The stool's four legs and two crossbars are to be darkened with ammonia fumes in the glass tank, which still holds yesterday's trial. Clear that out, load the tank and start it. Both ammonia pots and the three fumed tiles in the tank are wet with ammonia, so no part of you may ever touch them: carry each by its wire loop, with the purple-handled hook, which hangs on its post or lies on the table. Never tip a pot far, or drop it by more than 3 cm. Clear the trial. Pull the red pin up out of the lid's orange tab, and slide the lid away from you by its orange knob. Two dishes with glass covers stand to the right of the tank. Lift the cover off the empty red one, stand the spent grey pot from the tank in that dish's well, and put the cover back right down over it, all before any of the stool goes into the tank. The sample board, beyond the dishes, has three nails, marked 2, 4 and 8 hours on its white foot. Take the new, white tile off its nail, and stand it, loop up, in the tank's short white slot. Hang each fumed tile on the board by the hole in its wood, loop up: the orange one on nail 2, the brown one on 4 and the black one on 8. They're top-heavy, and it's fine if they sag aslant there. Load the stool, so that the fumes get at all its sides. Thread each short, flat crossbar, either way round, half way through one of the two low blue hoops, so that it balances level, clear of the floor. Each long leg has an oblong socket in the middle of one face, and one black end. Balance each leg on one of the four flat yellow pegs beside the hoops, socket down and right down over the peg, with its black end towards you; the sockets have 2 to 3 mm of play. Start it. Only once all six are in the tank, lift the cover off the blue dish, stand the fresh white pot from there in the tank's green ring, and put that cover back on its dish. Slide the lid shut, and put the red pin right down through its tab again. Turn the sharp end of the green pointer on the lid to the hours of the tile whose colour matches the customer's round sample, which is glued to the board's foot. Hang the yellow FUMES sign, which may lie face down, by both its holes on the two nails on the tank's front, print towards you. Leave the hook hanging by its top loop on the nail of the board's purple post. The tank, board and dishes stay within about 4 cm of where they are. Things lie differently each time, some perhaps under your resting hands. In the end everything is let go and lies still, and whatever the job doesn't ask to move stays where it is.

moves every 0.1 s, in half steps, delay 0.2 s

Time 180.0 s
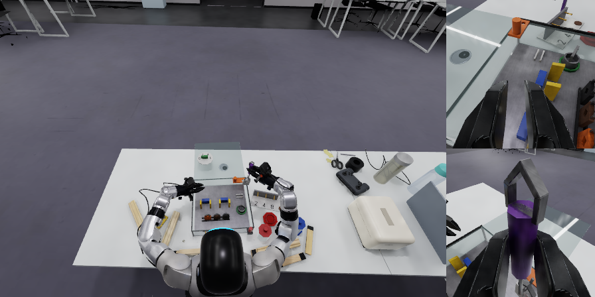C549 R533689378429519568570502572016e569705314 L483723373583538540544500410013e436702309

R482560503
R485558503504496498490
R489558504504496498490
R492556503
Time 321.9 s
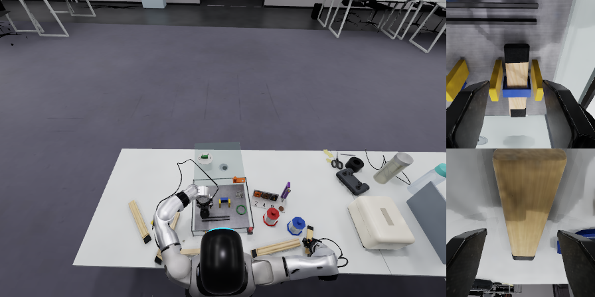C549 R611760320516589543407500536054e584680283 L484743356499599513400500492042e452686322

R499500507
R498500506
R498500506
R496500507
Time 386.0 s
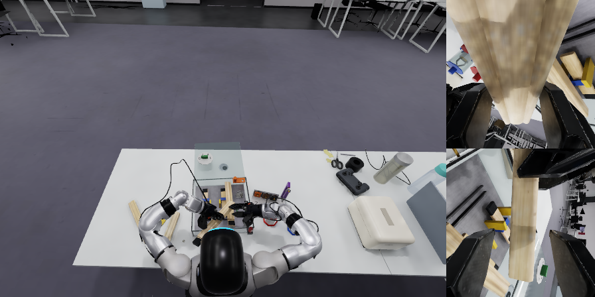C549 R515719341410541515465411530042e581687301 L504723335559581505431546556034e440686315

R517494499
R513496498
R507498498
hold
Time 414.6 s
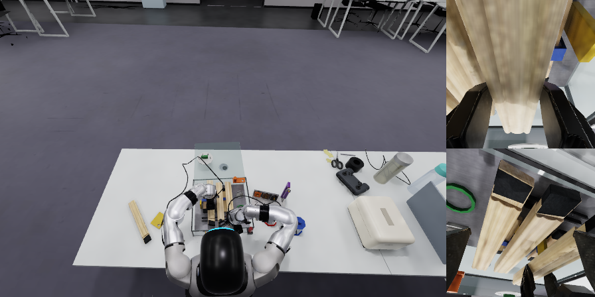C549 R513737339486594531410501457079e564688320 L490745371498594533400501492034e460690325

L501492498
L503494500
L503496500
L503496500
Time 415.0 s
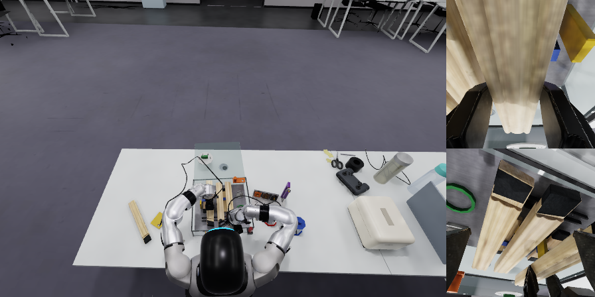C549 R513737339486594531410501457079e564688320 L489744370498594533400501492034e459689325

L502496501
L502496501
L502496501
hold
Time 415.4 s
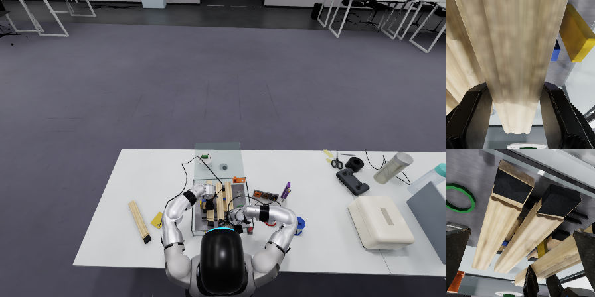C549 R513737339486594531410501457079e564688320 L489744370499594533400501493034e459689325

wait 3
L501500498
hold
L501502496
L500502497502502501490
L500504497
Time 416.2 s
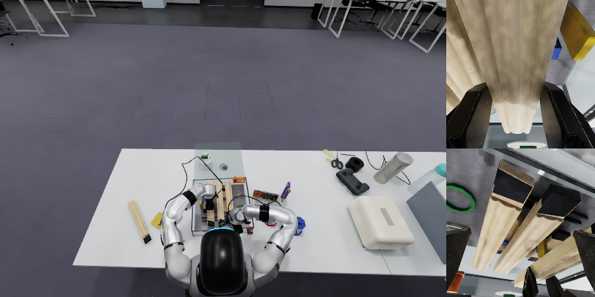C549 R513737339486594531410501457079e564688320 L489743370499594533400501492034e459689324

L500506497
L498506499
L496508499
L496512499
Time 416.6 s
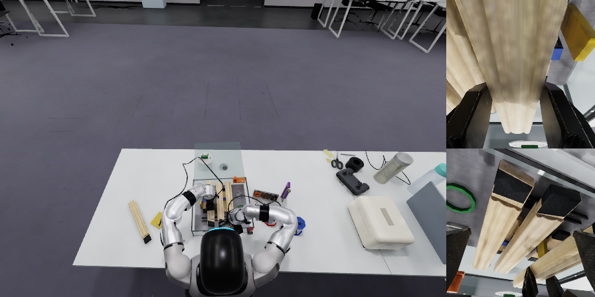C549 R513737339486594531410501457079e564688320 L490743370499594534400502493034e459689324

L497514500
L500512500
L500512500
L497516500
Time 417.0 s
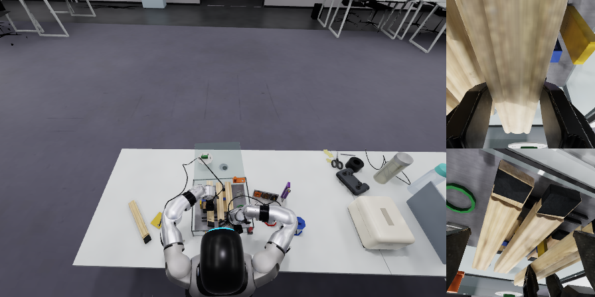C549 R513737339486594531410501457079e564688320 L490744370499594534400501493034e459690324

L497520500
L498516499
L497516500
L499518502
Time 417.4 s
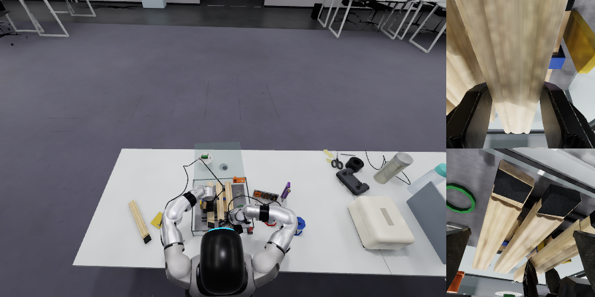C549 R513737339486594531410501457079e564688320 L490747369499594534400501494034e459691324

L500516500
L497514500
L497516500
L498516499
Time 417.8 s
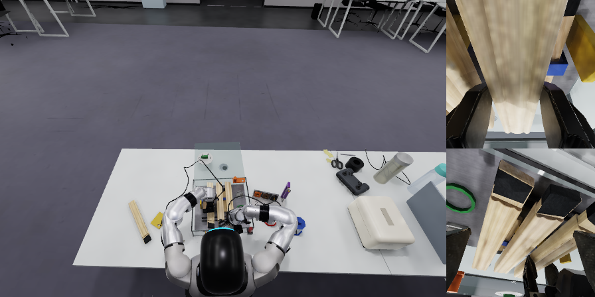C549 R513737339486594531410501457079e564688320 L490749370499594534400501494034e459692324

L497510500
L498508499
L498508499
L498508499
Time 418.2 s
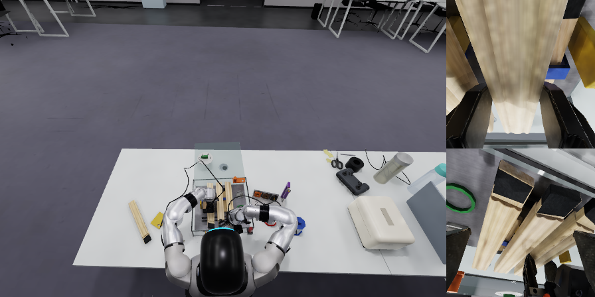C549 R513737339486594531410501457079e564688320 L490750370499594534400502493034e459693324

L497508497
L500500500500500500490
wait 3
L500500500500500500514
L500500500500500500507
L500500500500500500505
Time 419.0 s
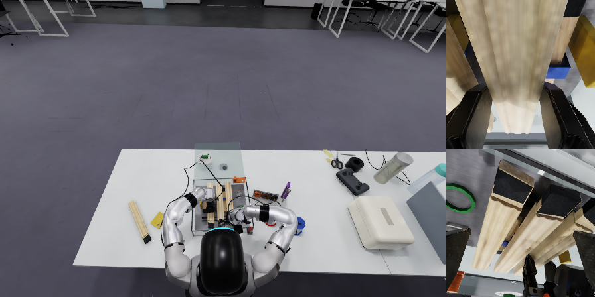C549 R513737339486594531410501457079e564688320 L490750370499594535400502493035e459693324

hold
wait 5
L500492497
L501486496
L502480494
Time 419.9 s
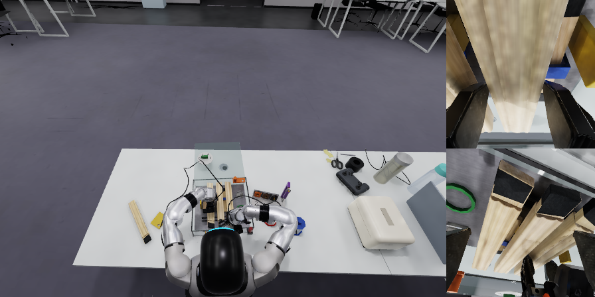C549 R513737339486594531410501457079e564688320 L490750370499594535400502493041e459692324

L508474494
L505472494
L505472494
L508466491
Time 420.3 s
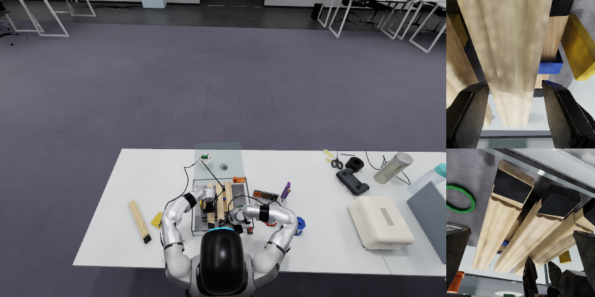C549 R513737339486594531410501457079e564688320 L489748369498594535400501493041e458691324

L508456488
L507452485
L507452485
L509468489
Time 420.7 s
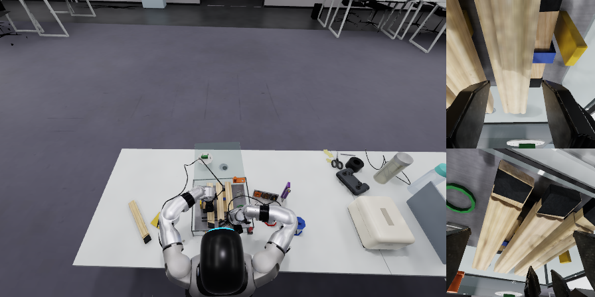C549 R513737339486594531410501457079e564688320 L489742368498594535400500492041e456689324

L508482494
L507492498
L504492501
L504492501
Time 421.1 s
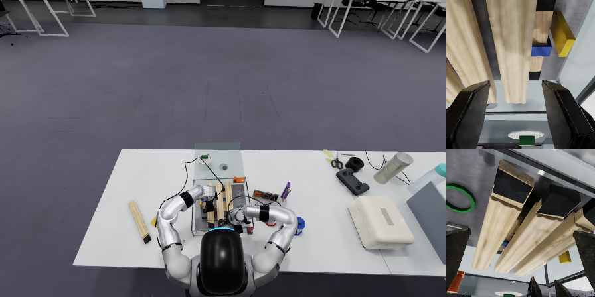C549 R513737339486594531410501457079e564688320 L489738366498594534400501493041e455686323

L504492501
L503494500
L502496501
hold
hold
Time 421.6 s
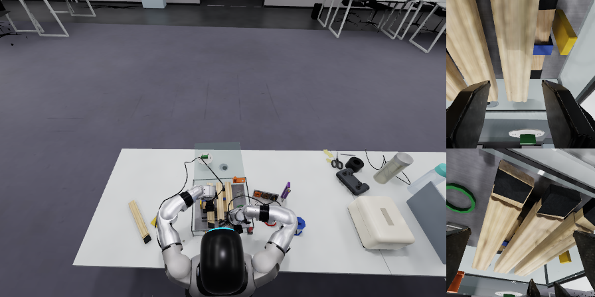C549 R513737339486594531410501457079e564688320 L490737366499594535400502493041e455686323

hold
hold
R525500514502510501500 L472500492502496501519
R552498526502522501500 L442500485502490501519
R568496534502528501500 L424504478502486501510
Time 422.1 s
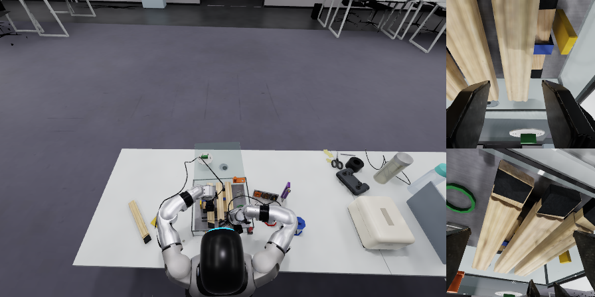C549 R514737340486594531409501458079e565688320 L489737366499594535400502493045e454686323

R543498524499518502500 L452506483502492501500
R545498525499518502500 L452502483502494501500
R555498528500522500500 L441500483502492501500
R571496534500528500500 L420498479503488503500
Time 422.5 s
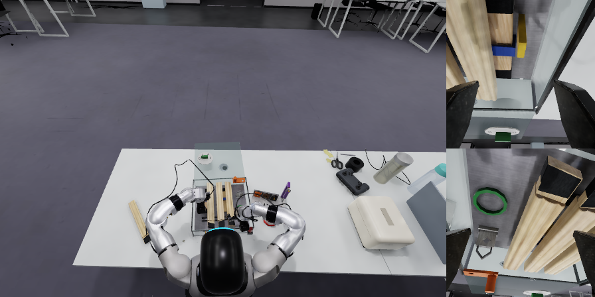C549 R523737344490594533404501471079e571687315 L478736363496593536401501485060e445685318

R547498525500518500500 L452500483502494501500
R549498526500520500500 L452500483502494501500
R556500530500524500500 L440500481502490501500
R572500535500530500500 L420500479503486503500
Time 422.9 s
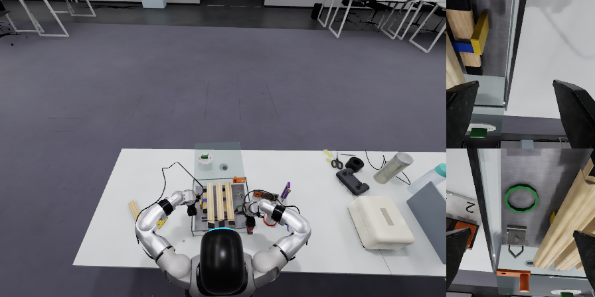C549 R533736349495594534401501484079e574685312 L467735360493593537402501479060e438684312

R552500526500520500500 L449502486500494503500
R552502526500520500500 L448506484500494503500
R559506529500524500500 L436510482500490503500
R575506535500530500500 L419512478500486503500
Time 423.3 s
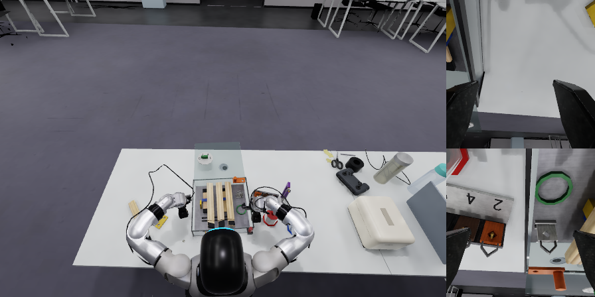C549 R543736354500594534400501498079e576685310 L456734357490592538404501472060e432683305

R556504524498522499500 L448510484502494501500
R554504523498522499500 L445516482500494503500
R562504526498524499500 L432522481500490503500
R569504533500528500500 L419526478500486503500
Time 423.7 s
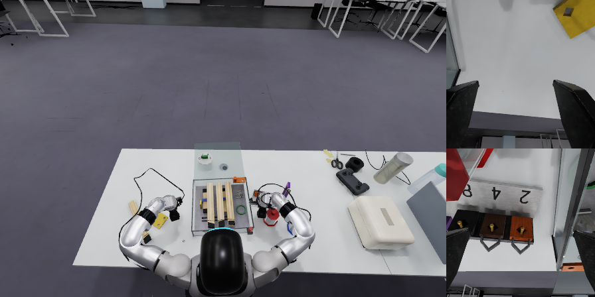C549 R552737359505594534401501512079e576685309 L445734354488592538406501467060e429682299

R551504523500520500500 L441520483500490503500
R526500512500510500500 L439524482499490504500
R510498503 L430530480499490504500
R504498501 L414536474499486504500
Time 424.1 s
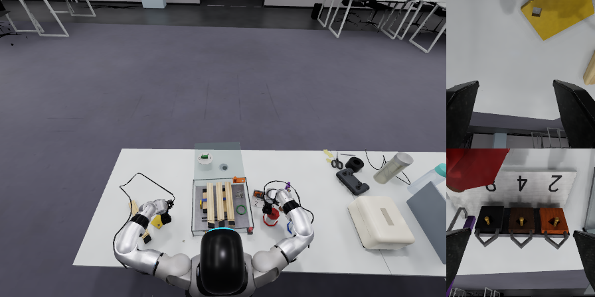C549 R562738364509594533403501525079e576685310 L435737352485591539408502461060e427682294

L437528481499490504500
R503498503 L436528480499488504500
R503498503 L427532477499488504500
L417536474499486504500
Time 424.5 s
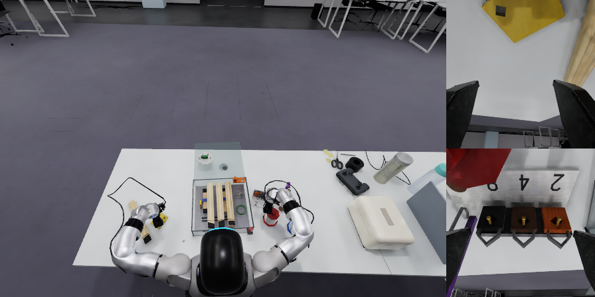C549 R562738364509594532403501525079e575685310 L425741349482590539410502456060e426682291

L434528478499488504500
L440522478499490504500
L444518479499490504500
L443518478498490506500
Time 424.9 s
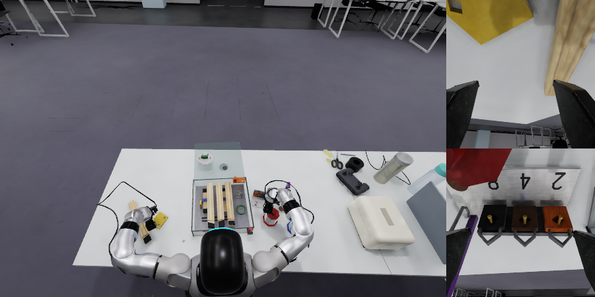C549 R562737364509594532403501526079e575685310 L415745347480590539413502451060e425683290

L453518478496490505500
L460518479496492505500
L466516481496494502500
L469514481497496503500
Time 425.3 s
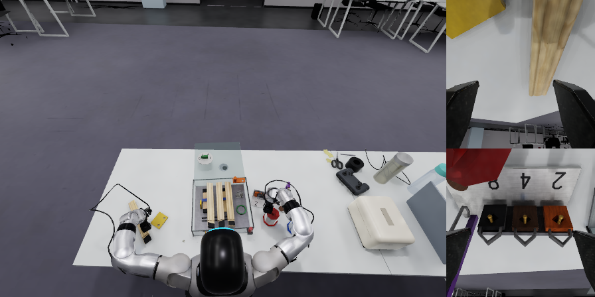C549 R562737364509594532403501526079e575685310 L408747346478589539415502447060e425684289

L470514480495496503500
L470516480495494503500
L467514480496494505500
L474514481495496503500
